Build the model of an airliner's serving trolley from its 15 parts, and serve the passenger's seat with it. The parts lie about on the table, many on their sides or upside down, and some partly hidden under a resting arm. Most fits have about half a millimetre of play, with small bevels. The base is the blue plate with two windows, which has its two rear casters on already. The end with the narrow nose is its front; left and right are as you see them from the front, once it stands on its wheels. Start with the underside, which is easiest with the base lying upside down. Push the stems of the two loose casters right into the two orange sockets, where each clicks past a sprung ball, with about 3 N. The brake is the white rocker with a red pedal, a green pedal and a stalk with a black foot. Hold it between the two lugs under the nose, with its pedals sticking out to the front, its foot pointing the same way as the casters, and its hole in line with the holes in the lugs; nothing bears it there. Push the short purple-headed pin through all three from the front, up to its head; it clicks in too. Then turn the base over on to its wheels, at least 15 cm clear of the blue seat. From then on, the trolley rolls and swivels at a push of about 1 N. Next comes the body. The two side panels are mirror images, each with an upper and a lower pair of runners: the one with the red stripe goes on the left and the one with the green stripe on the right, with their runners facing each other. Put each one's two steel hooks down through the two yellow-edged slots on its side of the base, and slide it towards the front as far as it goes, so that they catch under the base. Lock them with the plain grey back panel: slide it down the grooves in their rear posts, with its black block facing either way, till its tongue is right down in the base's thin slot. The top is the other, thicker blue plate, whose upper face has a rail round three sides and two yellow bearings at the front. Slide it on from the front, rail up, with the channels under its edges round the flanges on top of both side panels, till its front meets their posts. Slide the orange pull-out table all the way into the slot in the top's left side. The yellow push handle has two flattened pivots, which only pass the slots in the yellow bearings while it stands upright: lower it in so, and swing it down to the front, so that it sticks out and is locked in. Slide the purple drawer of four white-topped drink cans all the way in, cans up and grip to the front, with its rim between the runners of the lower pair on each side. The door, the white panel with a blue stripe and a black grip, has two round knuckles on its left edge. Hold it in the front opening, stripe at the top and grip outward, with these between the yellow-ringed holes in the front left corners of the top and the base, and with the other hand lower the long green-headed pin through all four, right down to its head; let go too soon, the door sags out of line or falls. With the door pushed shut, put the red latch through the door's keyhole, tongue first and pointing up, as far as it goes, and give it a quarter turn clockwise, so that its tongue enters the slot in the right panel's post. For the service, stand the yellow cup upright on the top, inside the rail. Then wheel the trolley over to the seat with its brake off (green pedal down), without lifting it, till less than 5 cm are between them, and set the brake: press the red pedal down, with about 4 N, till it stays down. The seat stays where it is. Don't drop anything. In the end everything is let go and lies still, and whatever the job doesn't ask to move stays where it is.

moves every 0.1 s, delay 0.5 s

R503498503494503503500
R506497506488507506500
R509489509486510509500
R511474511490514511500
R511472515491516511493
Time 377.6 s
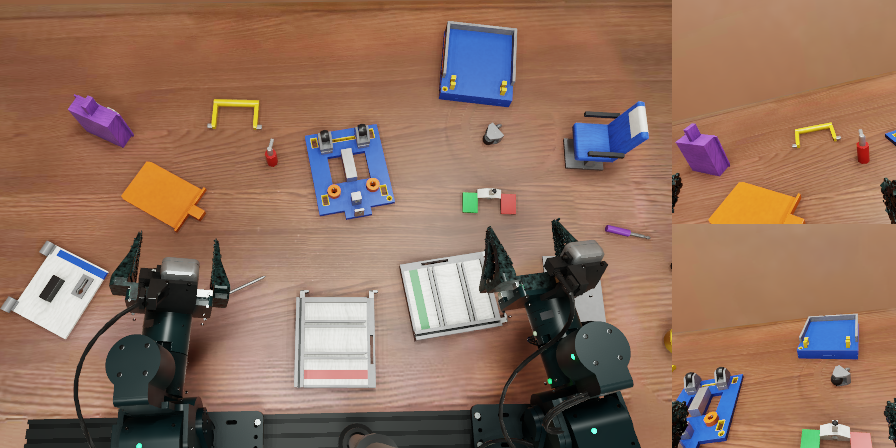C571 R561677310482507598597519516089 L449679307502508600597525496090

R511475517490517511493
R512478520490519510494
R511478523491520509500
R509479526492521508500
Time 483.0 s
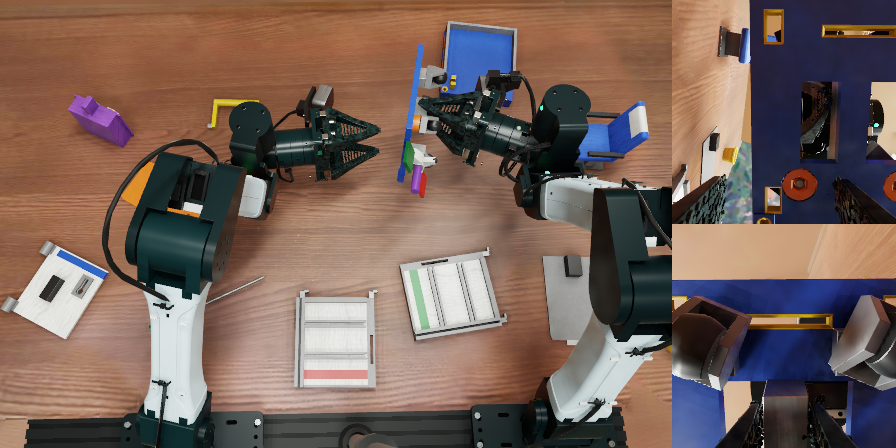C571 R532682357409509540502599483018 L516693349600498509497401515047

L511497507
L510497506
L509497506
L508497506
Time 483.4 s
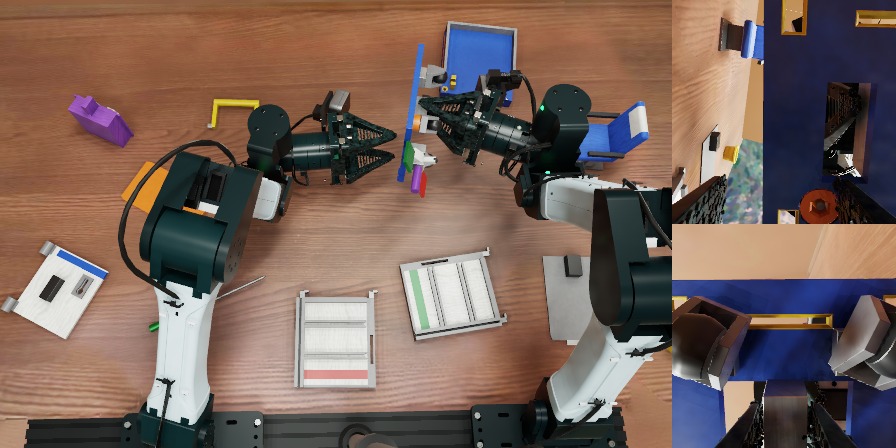C571 R532682357409509540502599483018 L523694348600499507497401516047

L509497506
L507497505
L505497505
L503497504
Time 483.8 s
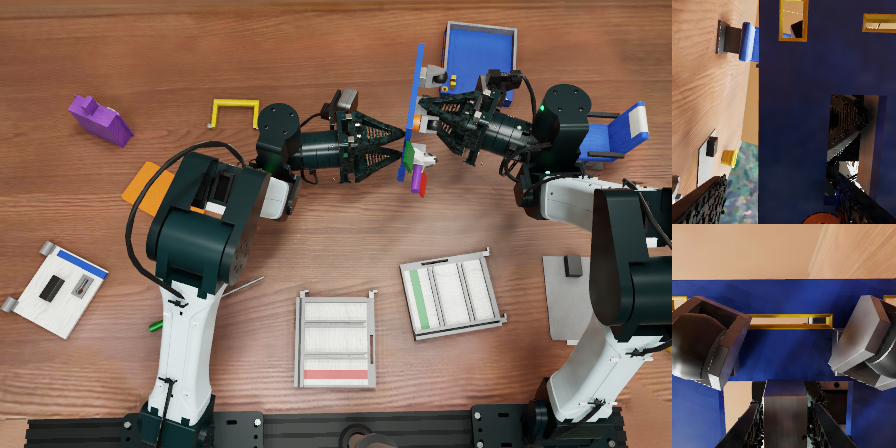C571 R532682357409509540502599483018 L526694349600499508497401516047

L502497504
L502497503
L502497503
L501497502
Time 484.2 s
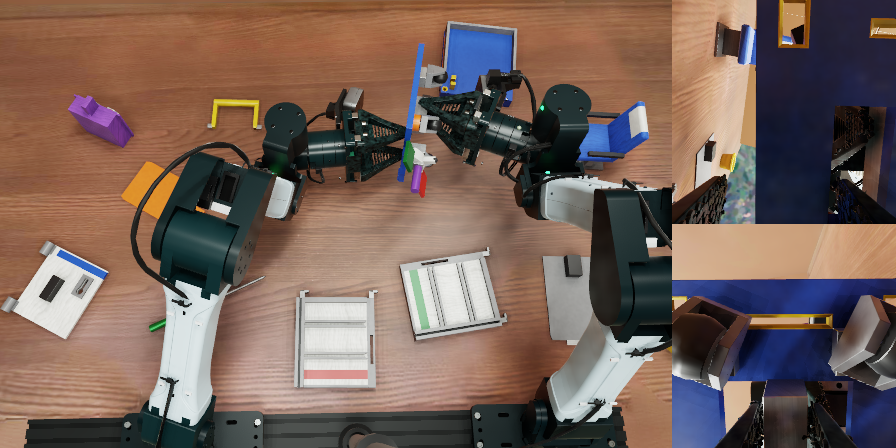C571 R532682358409509540502599483018 L528694349600499508497401516047

L500498502
hold
hold
hold
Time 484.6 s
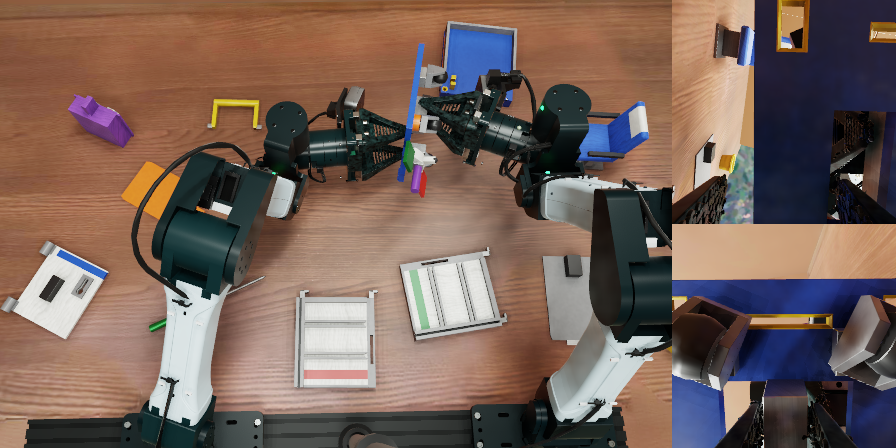C571 R532682358409509540502599483018 L528694350600499508497401517047

L499500500500500500494
L499500500500500500494
hold
hold
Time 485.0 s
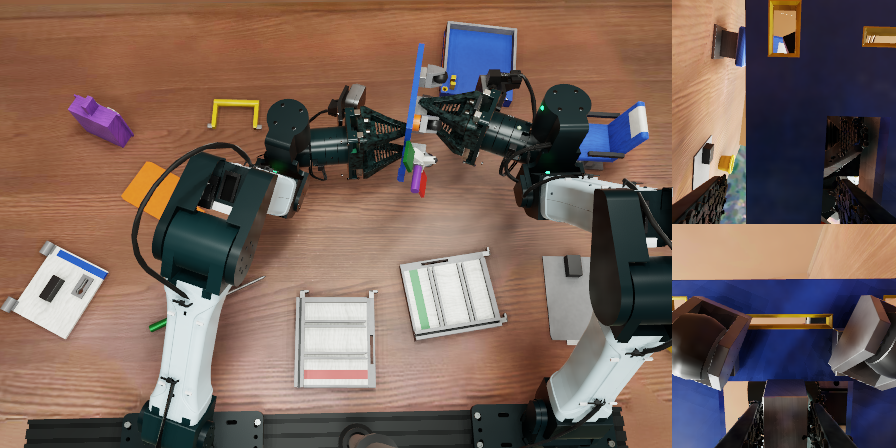C571 R532682358409509540502599483018 L529694350600499508497401516047

hold
hold
L500500500500500500478
L500500500500500500478
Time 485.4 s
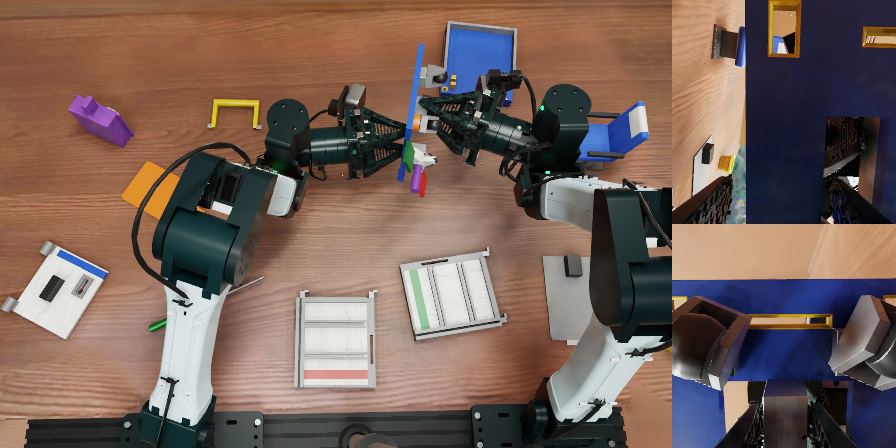C571 R532682358409509540502599483018 L529694350600499508497401516042

L500501499500500500489
L500501499500500500490
L500501500500500500490
hold
hold
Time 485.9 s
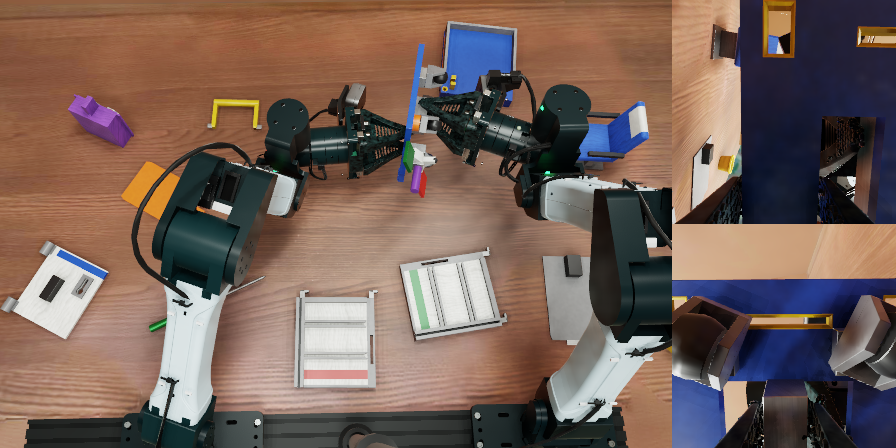C571 R532682358409509541502599483018 L529693350600498508497401516031

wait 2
R500499500500500500531
R500499500500500500532
R500501500499500500520
R500505500 L500493500
R500505500 L500493500
R500505500 L500493500
R500505500 L500494500
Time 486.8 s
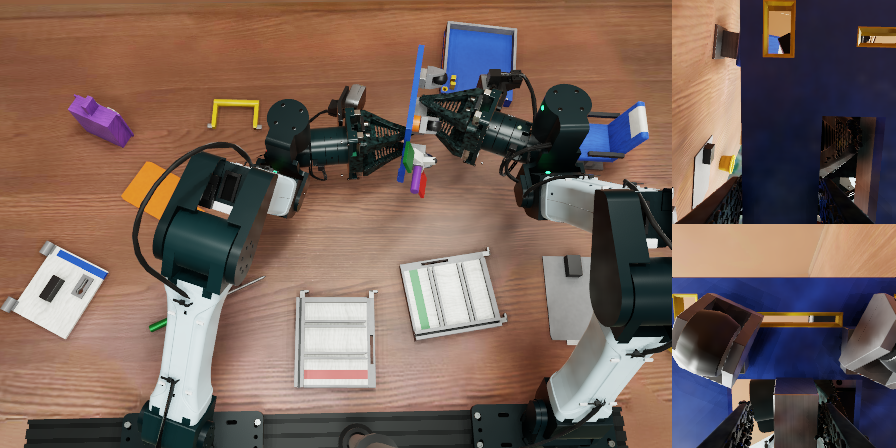C571 R532681357409508541502599484038 L529695350600499508497401517031

R500505501 L500494500
R506504498 L500494500
R512503495 L500494500
R517502493 L500494500
R519502491 L500494500
R517501489 L500494500
R513502489 L500494500
R511502490 L500495500
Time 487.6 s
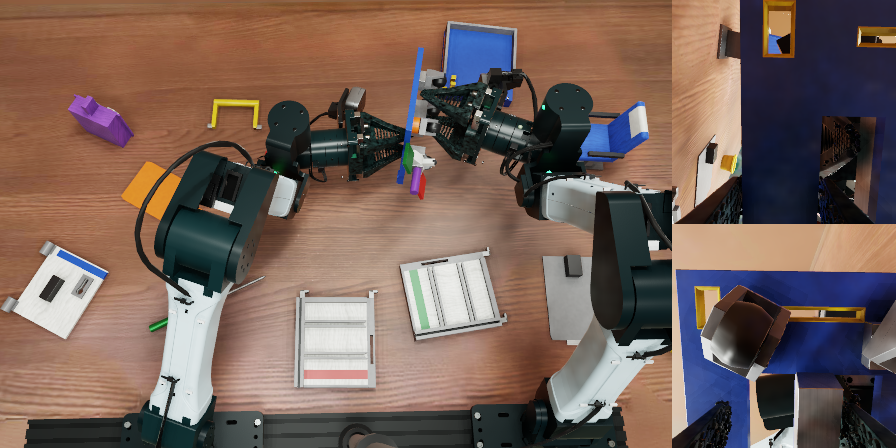C571 R532681357409509540502599484048 L529695350600499508498402517031

R510502491 L500495500
R511502492 L500495500
R511502492 L500495500
R509503492 L500496500
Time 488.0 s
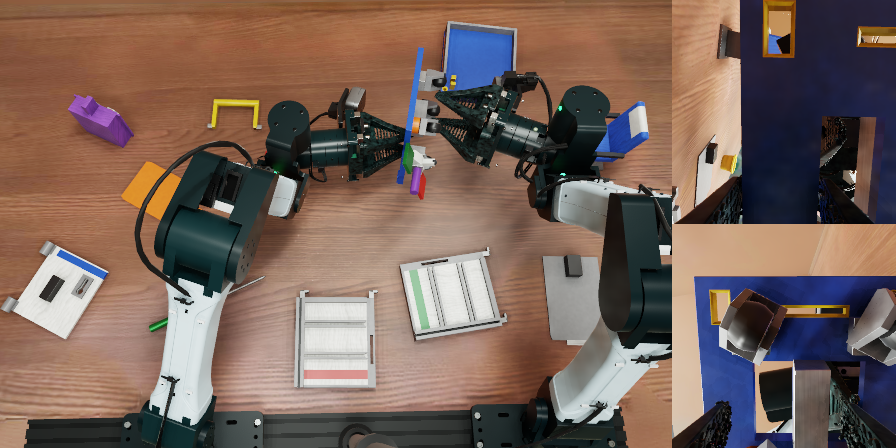C571 R537680356409508541501598483048 L529695350600499508498402517031

R506503493 L500498500
R503503494
R503503495
R503503496
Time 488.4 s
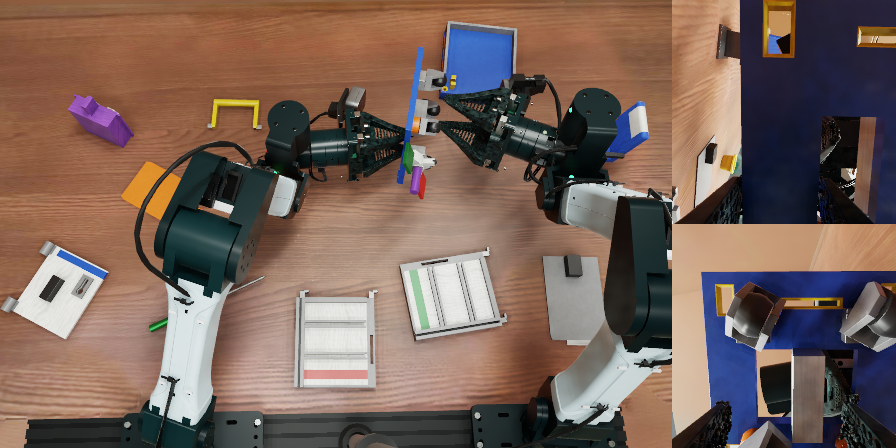C571 R540680355409508541501598482048 L529695350600499508498402517031

R503503496
R503502497
R502501498
hold
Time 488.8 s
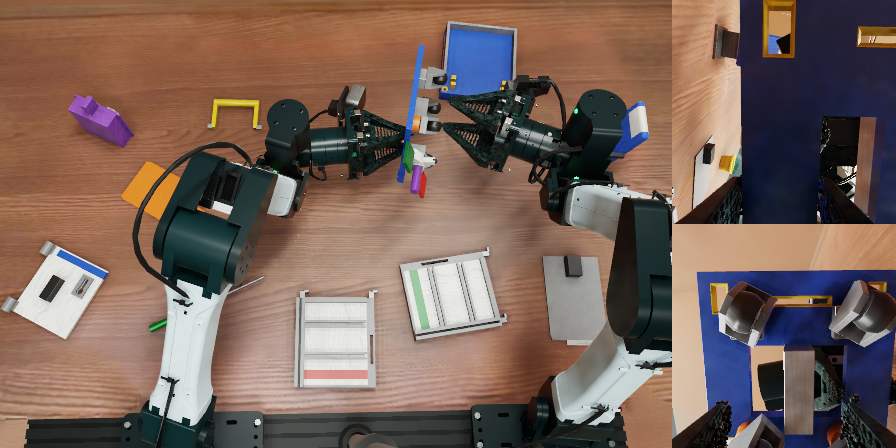C571 R541680354409508540501599483048 L529694350600499508497401516031

hold
hold
R505495502503505496500 L493503502498493503490
R510490505507509492500 L486505503497486507490
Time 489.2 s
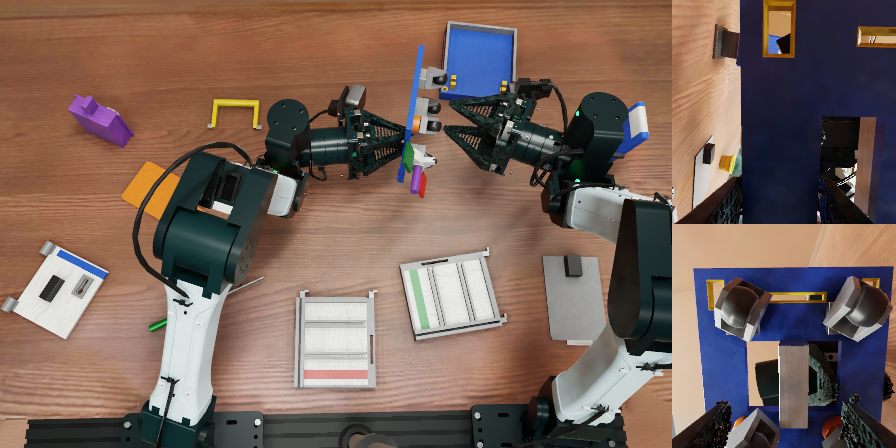C571 R542681353409509540502599483048 L529694350600499508497401516031

R514484508512513488500 L483504505499483511490
R516483512514516485500 L483500508503482514490
R517486513513517483500 L482499510507483517490
R518488515512517482500 L482500510508484519490
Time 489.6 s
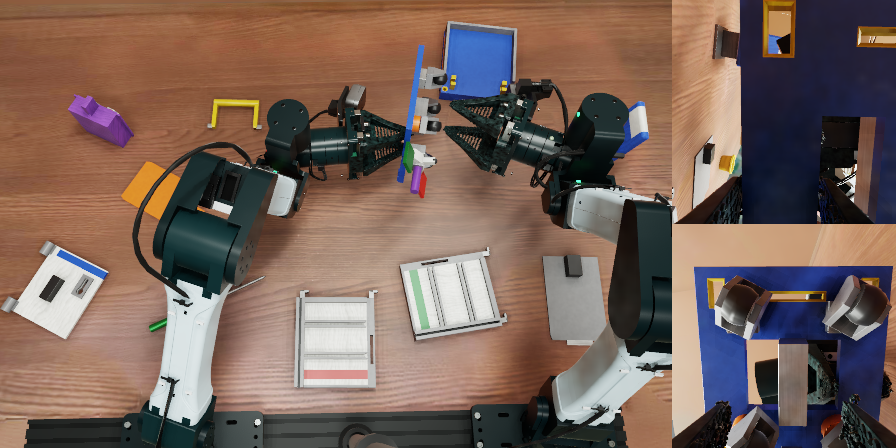C571 R542681353409509540502598482048 L529694350600499509498402517031

R518489515512516480500 L483502510508486520490
R518487516512515479500 L483503509507488521490
R514487516511511484500 L484504508507491523490
R510486517511507489500 L484503508506493523490
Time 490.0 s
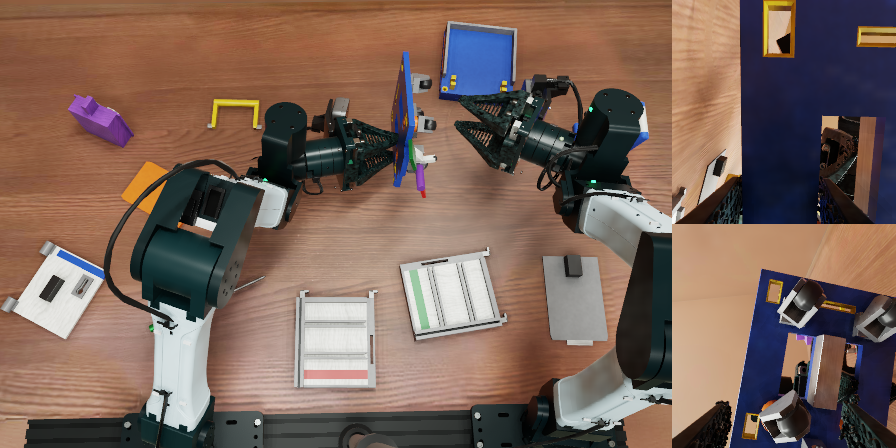C571 R545675352414515549510599488048 L524697349596514524507404528031

R505488515507504494500 L487500509507496524490
R503490512505503496500 L490493512508498523490
R502489511504503498500 L493486515510500523490
R501489511504502498500 L494482517510502522490
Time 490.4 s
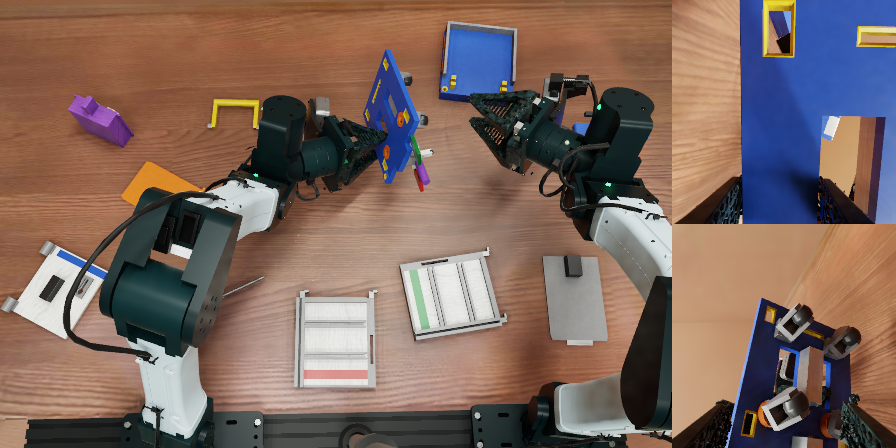C571 R549674353425526561526596491048 L518699351585536538524408532031

R500492508503502499500 L494484517509503522490
R500495505 L494486516507504522490
R500500502 L493488515506505523490
L494490515505506523490
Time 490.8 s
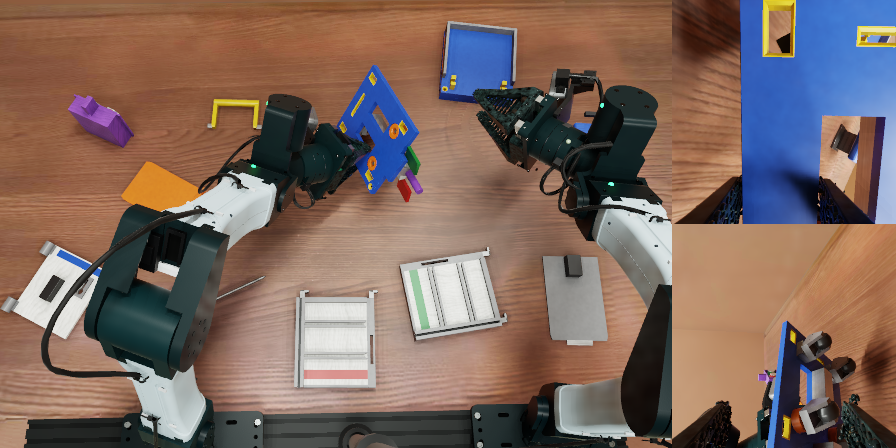C571 R551673354429527564532595495048 L511705349569560541546421540031

L494493515503507523490
L493499514501507523490
L493507514499508524490
L492514511497508524490
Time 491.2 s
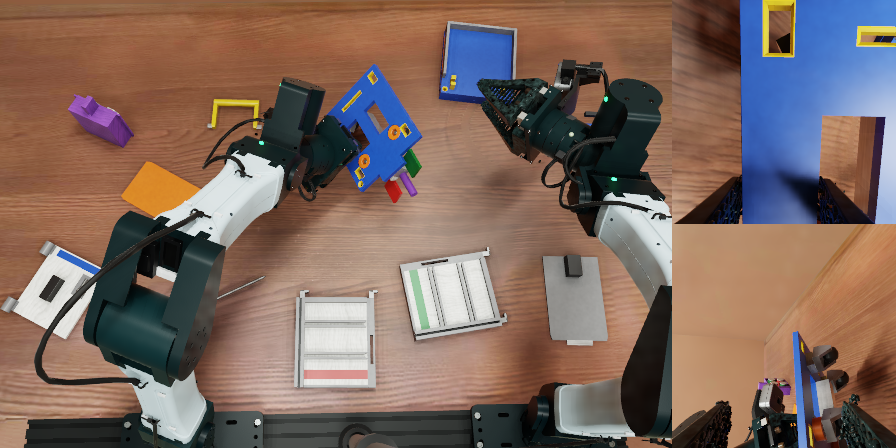C571 R552671356431526567533594497048 L506704350551576540566436539031

L492516511496509524490
L492514511496510524490
L493512511496511524490
L492512511496511524490
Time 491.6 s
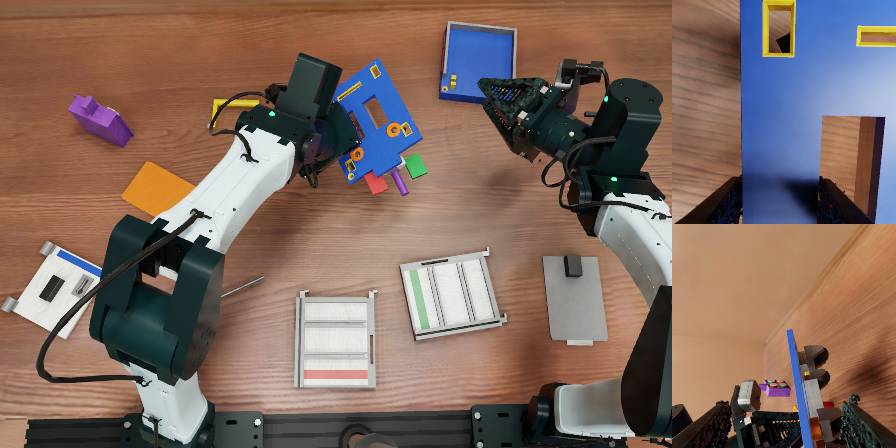C571 R552671357431526567533594498048 L502699351533586538581454535031

L495517510497509518490
L497520509498506512490
L499522506497504508490
L500522504496503507490
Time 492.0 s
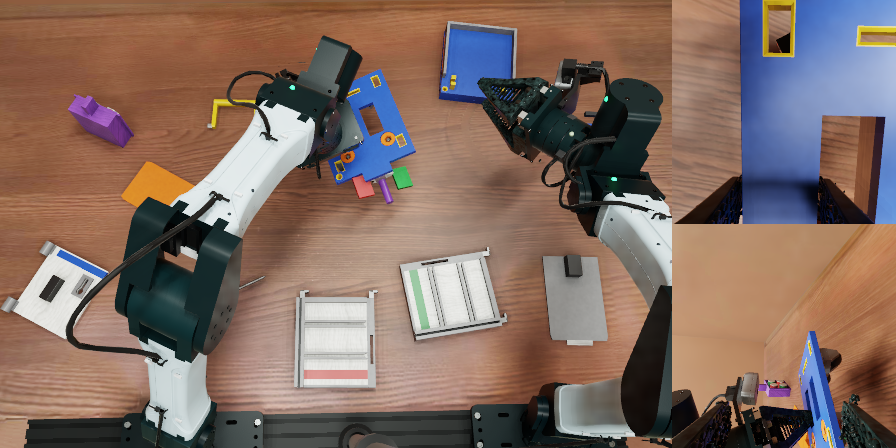C571 R552671357431526567533594498048 L499701352513594530593477530031

L501522504496503506490
L502522503496503505490
L502521503497503505490
L503518503497502504490
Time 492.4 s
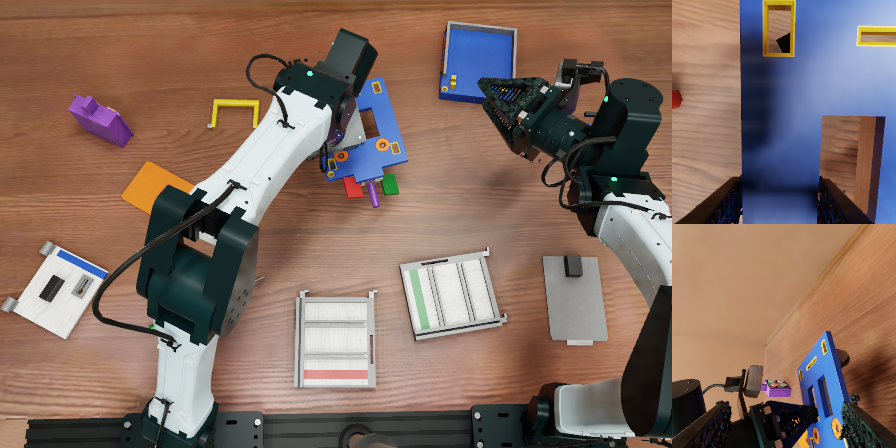C571 R552671357431526567533594498048 L496702354500596528597493524031

L503517503497502503490
L503516503497502503490
L503515503497502503490
L503515503498501502490
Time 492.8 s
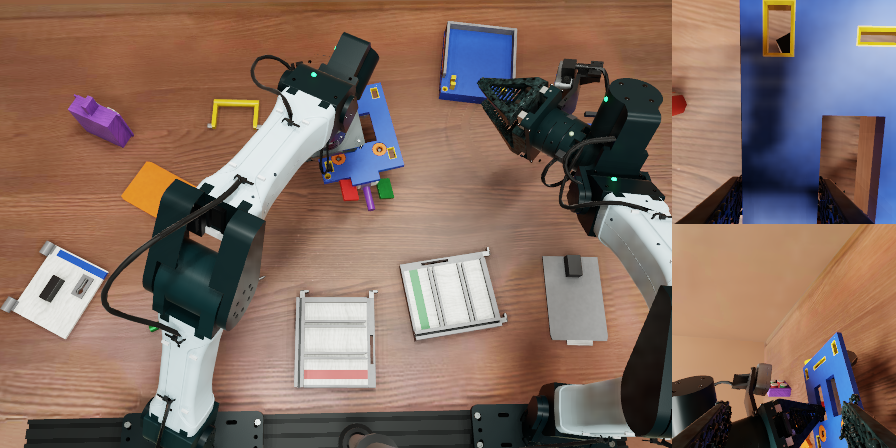C571 R552671357431526567533594498048 L495705354497596527597497522031

L504514503498501502490
L503513502498501502490
L503508501
L501502501
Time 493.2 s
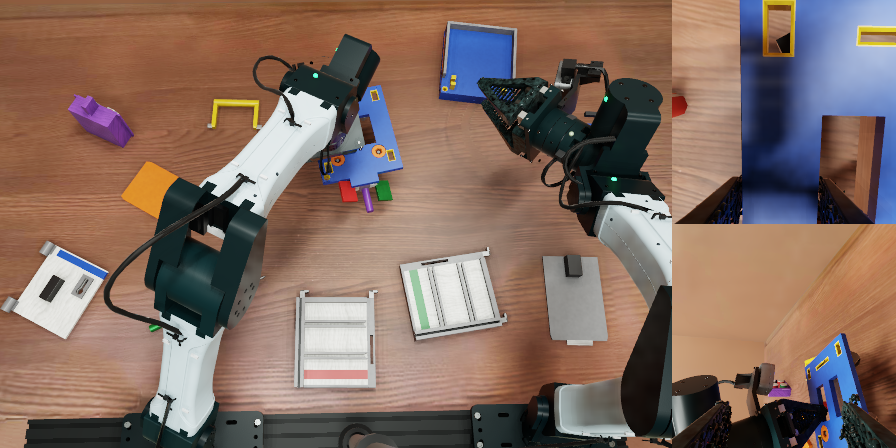C571 R552671357431526567533594498048 L495706354496596527598498521031

L500498501
L500498501
hold
hold
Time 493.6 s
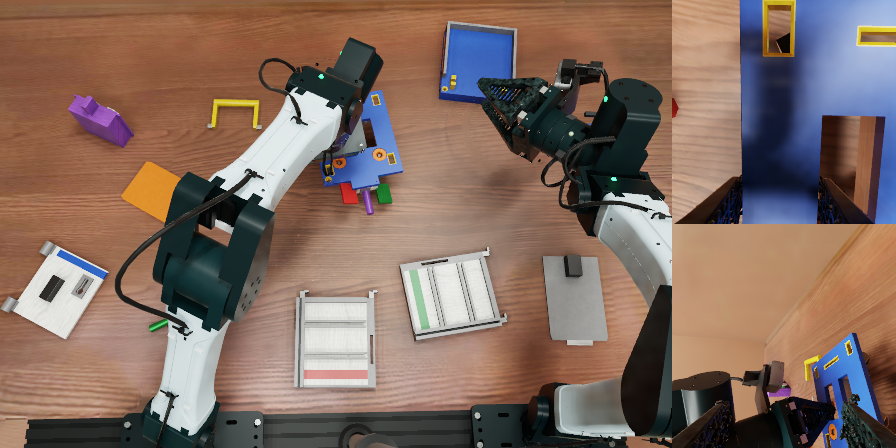C571 R552671357431526567533594497048 L496710354494597525598501520031

L500504500
L500508500
L500511500
L499515498
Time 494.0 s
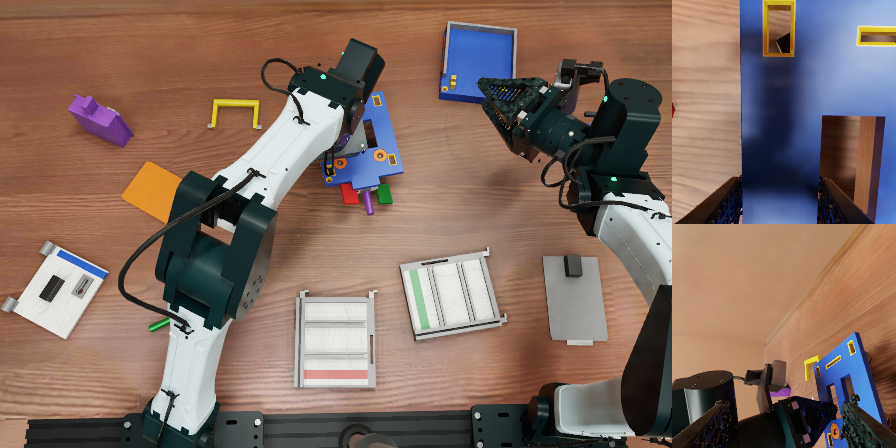C571 R552671357431526567533594497048 L496710354494597525598501520031

L498518495
L497520493497500501490
L496522491496500502490
L495521490496500502490
L495519490495500502490
L495517490496500502490
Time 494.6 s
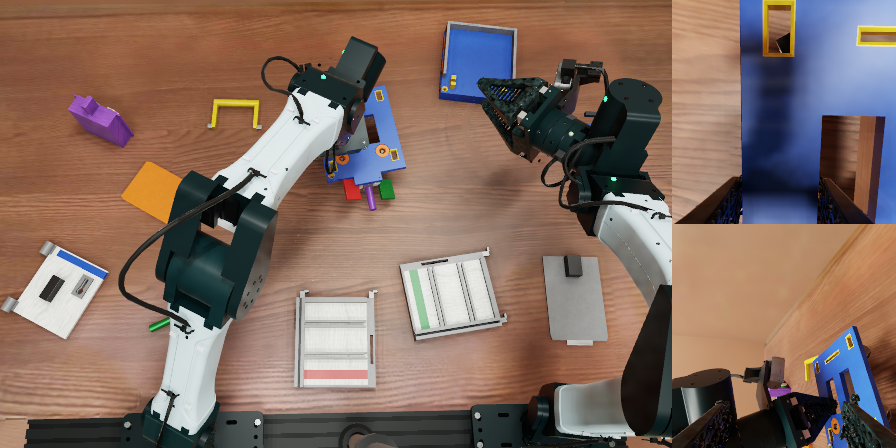C571 R552671357431526567533594497048 L497710356495596528598499520031

L495515491496500502490
L495514491496500501490
L496514491496500501490
L496511492497500501490
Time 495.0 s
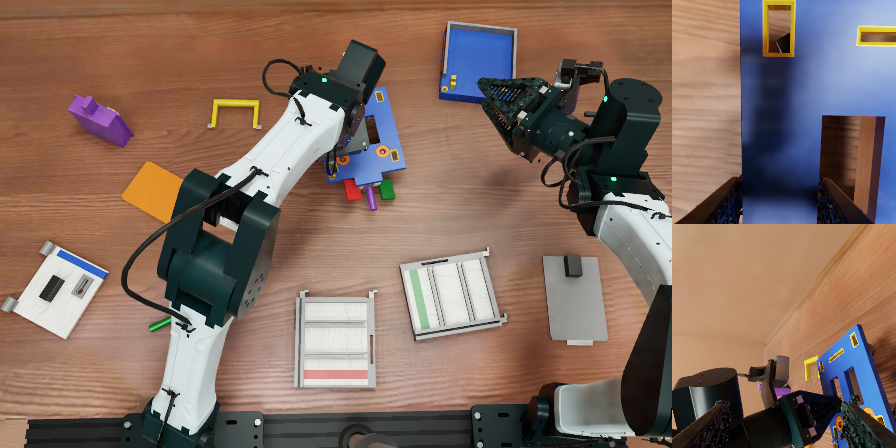C571 R552671357431526567533594497048 L498712357496596528598499520031

L498507495
L499503498
hold
hold
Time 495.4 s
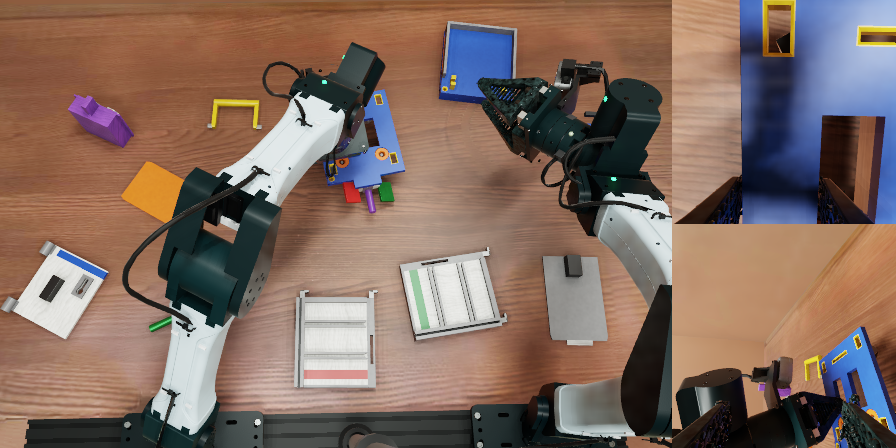C571 R552671357431526567533594497048 L497713356495596527598499520031

hold
hold
L500501499499500500531
L500501499499500500531
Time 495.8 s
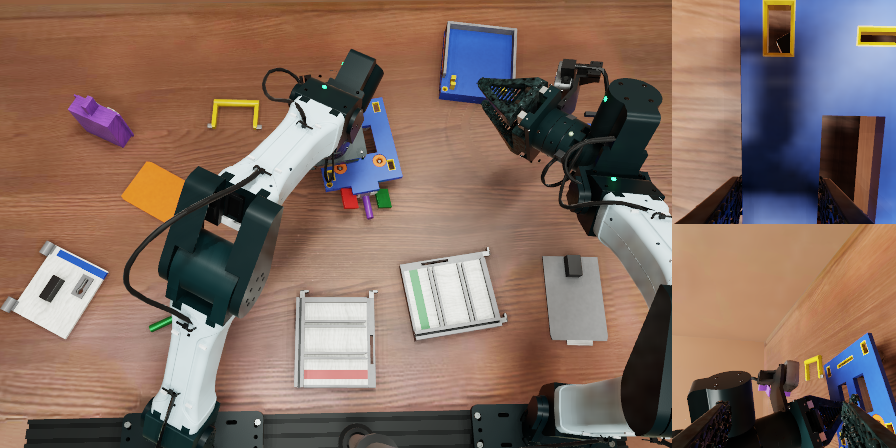C571 R552671357431526567533594497048 L496715355494597525598501520031

L500501499499500500519
hold
hold
hold
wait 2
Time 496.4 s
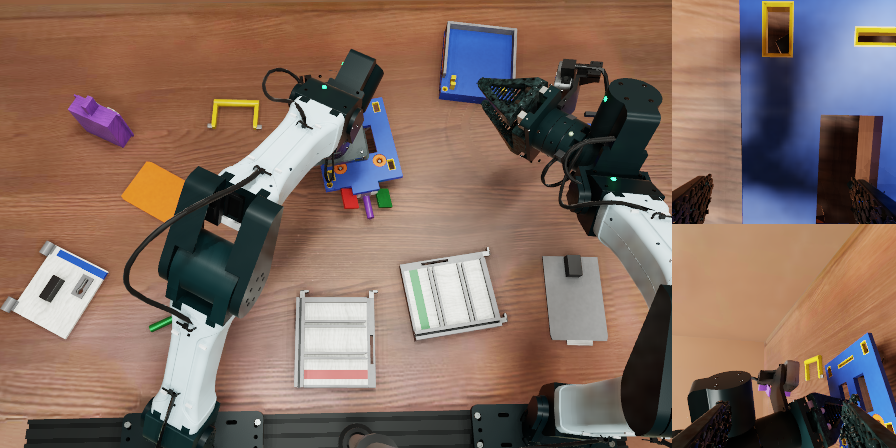C571 R552671357431526567533594497048 L497715355494597525598500520061

L500494498
L501487496
L502472494
L504457493
L506459498505499498500
L509463505508499496500
L507472507507499497500
L504478505506499498500
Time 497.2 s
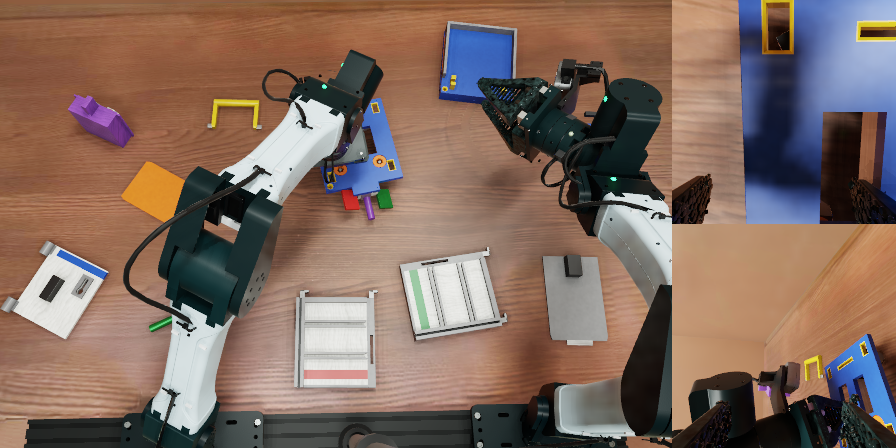C571 R552671357431526567533594497048 L496715353493597523598502520061

L504480505505499498500
L503481504505499498500
L503482504505499498500
L502486503504500499500
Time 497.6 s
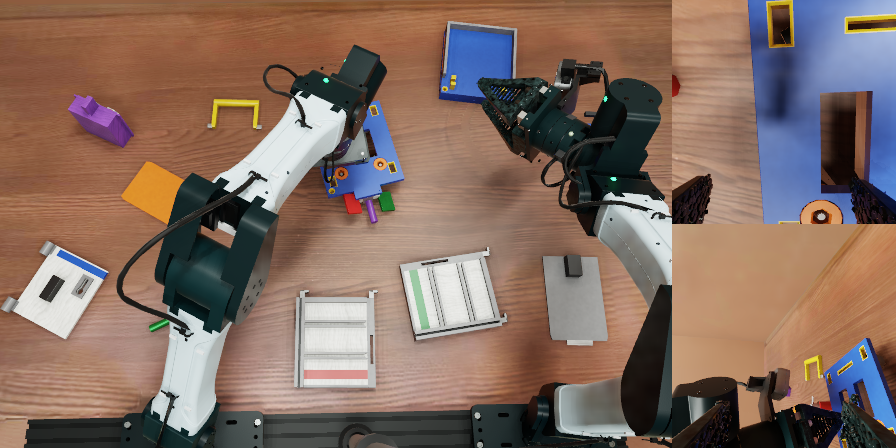C571 R552671357431526567533594497048 L496710350492598520598504519061

L501492503
L500499502
L499502501
L499502500
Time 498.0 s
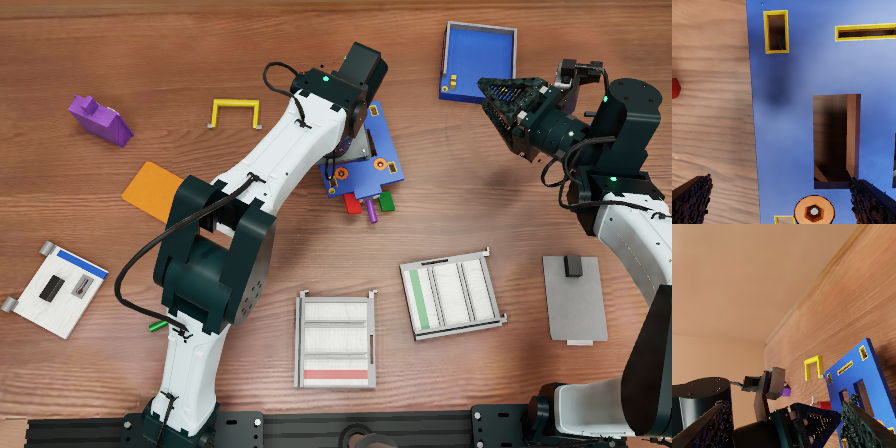C571 R552671357431526567533594497048 L497708351494597522598502520061

L499502500
L499502500
L500502500
L500502499
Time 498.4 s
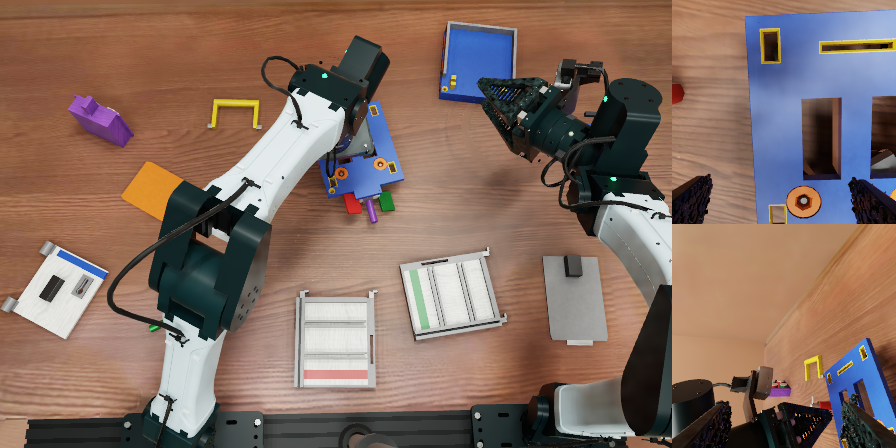C571 R552671357431526567533594497048 L497704352495597525598500520061

L500502499
L500502500
L500502499
R508499494501503496500 L509502487498500499500
R516498488502507492500 L518502476496501498500
R522496483503510489500 L524502467495501497500
R525492478506511487500 L525502461494500496494
R529496477505512486500 L524501459493499496494
R529501478503512485500 L522501460493499496500
R529503478502512484500 L523502459492499496500
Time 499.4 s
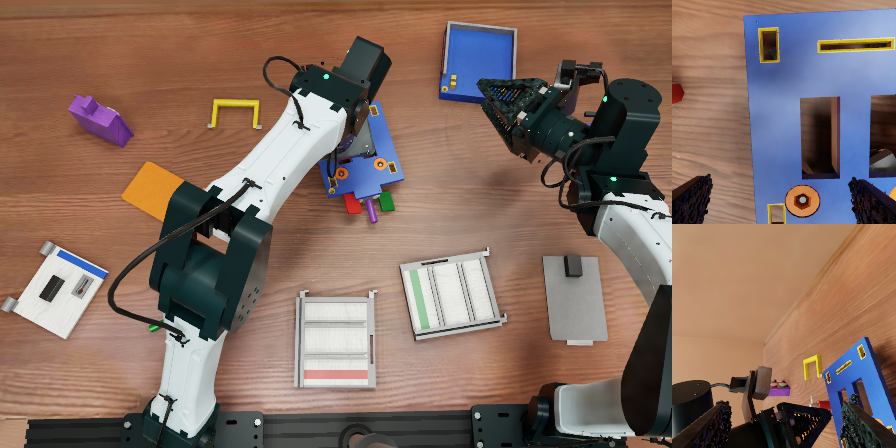C571 R552672356431528567534594496048 L499704351495597526598500519061

R530502478502512484500 L523503458492499496500
R530502478502511484500 L523503459492498497500
R530503478502511484500 L523503459492498497493
R529504477501511483500 L523503459492498497493
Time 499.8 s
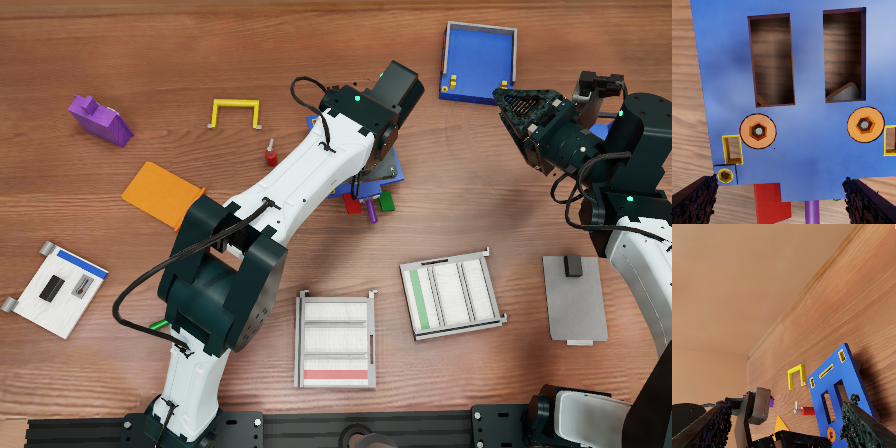C571 R557668351441532574543590495048 L508704341497597522599499517056

R528505477500510483500 L521502460492498498500
R529504477499510483500 L521502459492498498500
R530505476498510483500 L522501460492497498500
R529505477498509483500 L523500462492497498500
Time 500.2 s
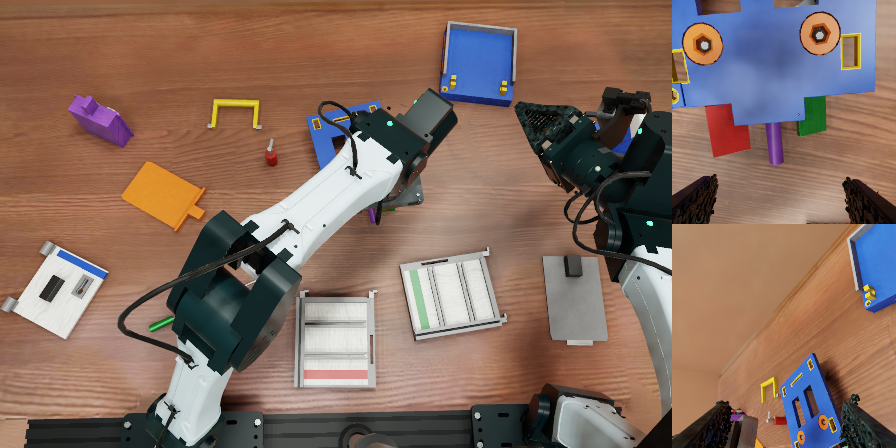C571 R564667345454539580554584490048 L517704330500599517599498515054

R529503477498509482500 L524500462492497499493
R530502477498509482500 L527499464493497498493
R529500478498509482500 L527502465493497499500
R532497476497509481500 L524516467492497500500
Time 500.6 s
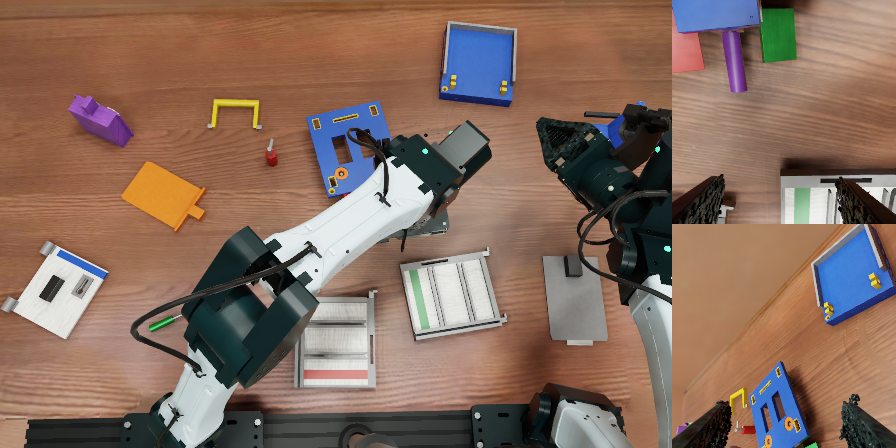C571 R571666338468546583564575484048 L525704318500599511599498514049

R535496473495509479500 L523529470492497501500
R529492481497507482500 L514531478493497503500
R530487481498507480500 L507524487494497502500
R533488476495507479500 L503516495496497501500
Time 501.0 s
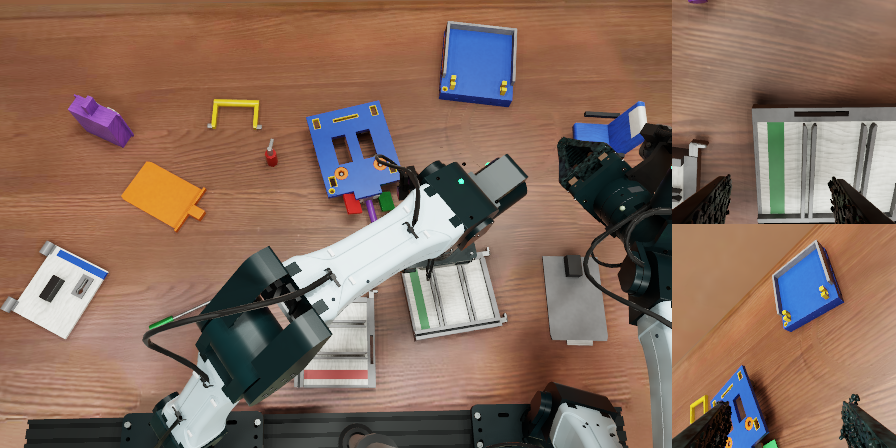C571 R579667332482553583573564475048 L534702306501600507599498514043

R538488470492509477500 L501513498496498501500
R539486470492508476500 L500513498496498501500
R529488480495505482500 L500513498496499501500
R527490480494504483500 L500513498497499501500
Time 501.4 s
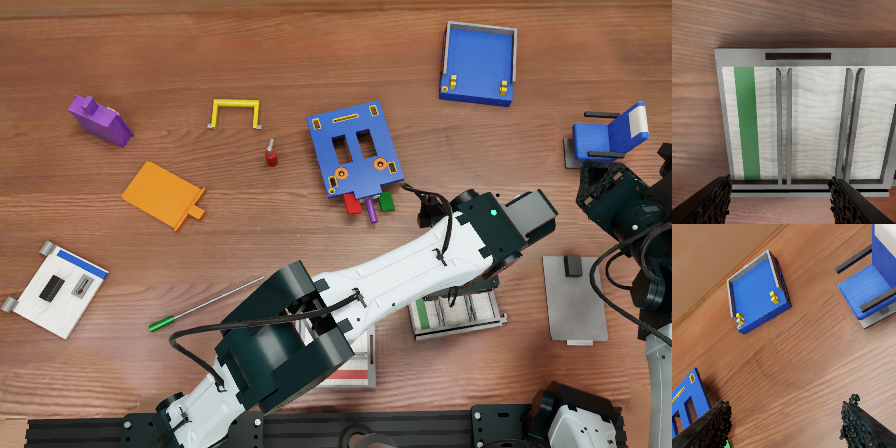C571 R586668325497560580580549465048 L540705297500600502599499515043

R525492479493504485500 L501511498497499501500
R525492478492504485500 L499507498
R518492484495503488500 L499504499
R516492486496502489500
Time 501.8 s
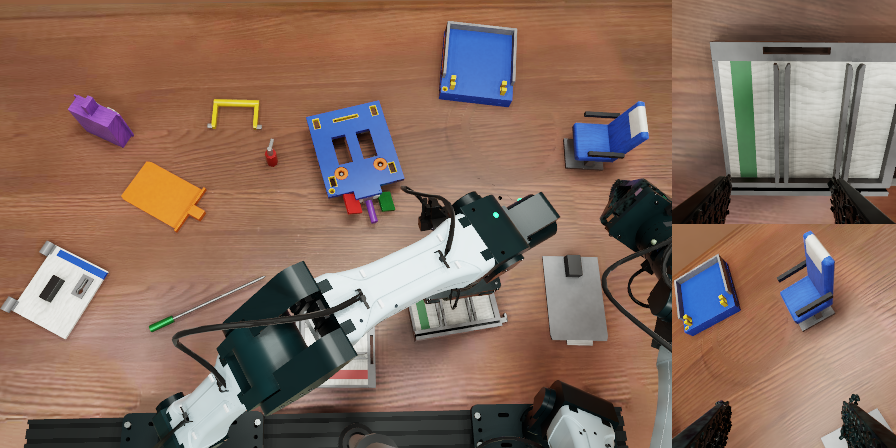C571 R596667317514567573584531455048 L540706297500600502599499516043

R515493486496503491500
R514492486496503491500
R512492487496502492500
R512493487496502493500
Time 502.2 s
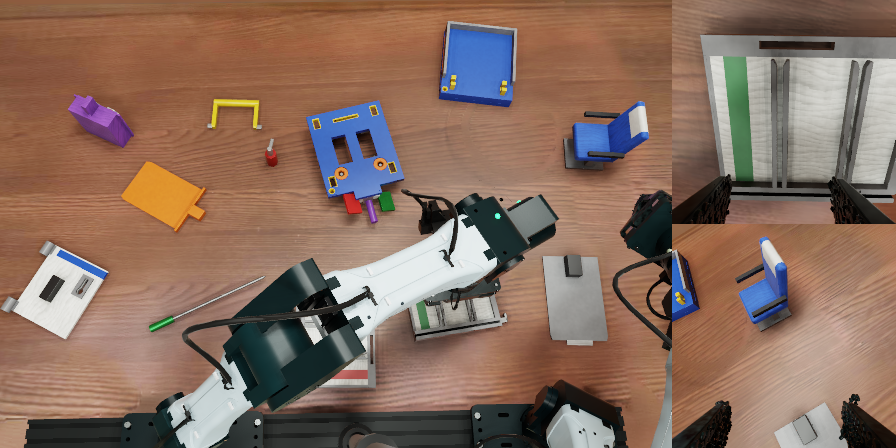C571 R602666312525570567585517450048 L541708296500600499599500516043

R512494488496502493500
R511495489497502493500
R510496489497502494500
R508496490497502496500
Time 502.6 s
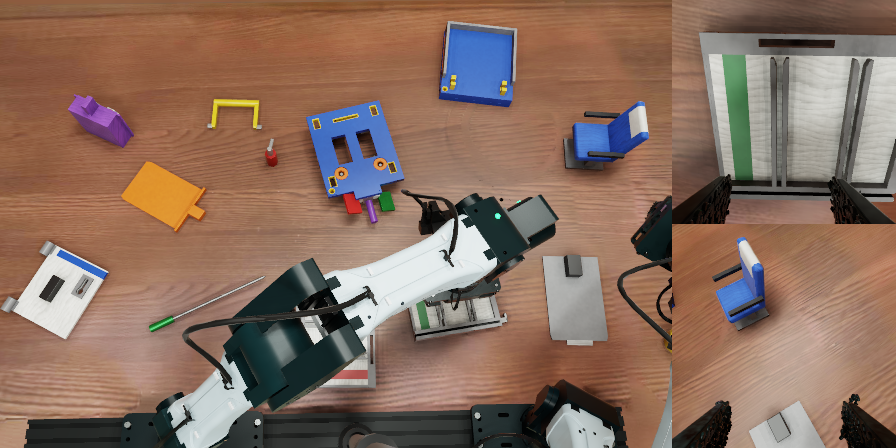C571 R605665309531571563585508449048 L541708296500600499599500516043

R506496492498502497500
R505495494499502497500
R504497495
R504497495
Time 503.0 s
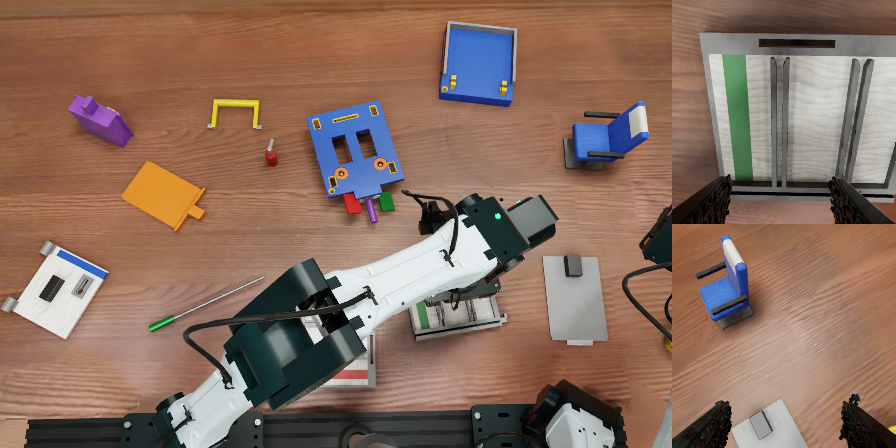C571 R608664307535572560585502448048 L541708296500600499599500516043

R503498495
R502498496
R502498497
R501497498
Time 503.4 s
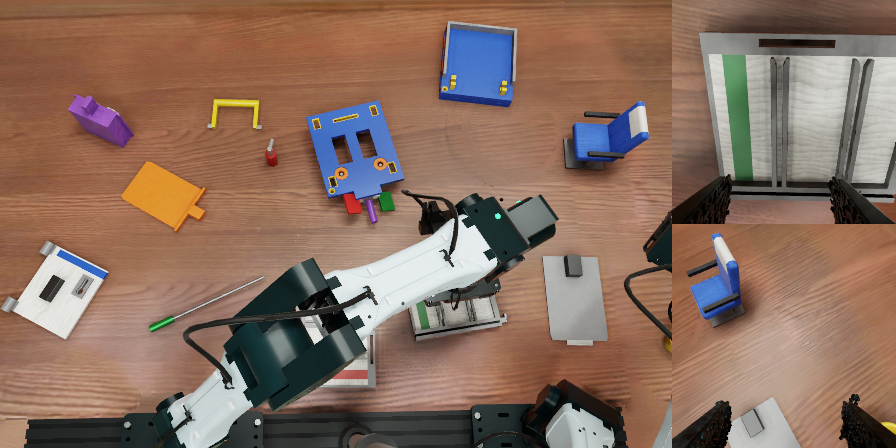C571 R609664306537572559585500447048 L541708296500600499599500516043

R500497499
R500498499
hold
hold
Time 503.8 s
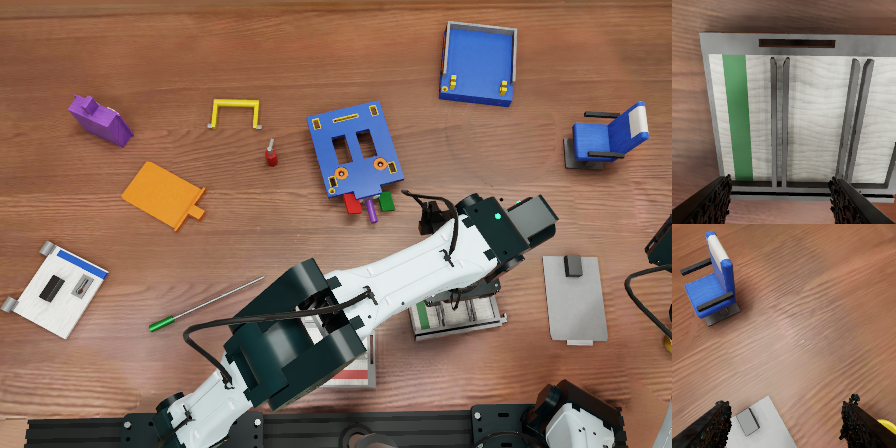C571 R609664305538572558584498446048 L541708296500600499599500516043

hold
hold
L499511500
L498519501
